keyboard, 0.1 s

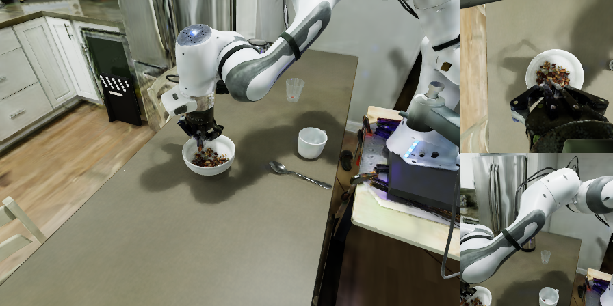R -86 524 631, -4 98 20, 96 10 -28, 9. Camera 620, 0 67 74, 100 0 0

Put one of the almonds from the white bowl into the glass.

> d5 r7 w5 e2 x9
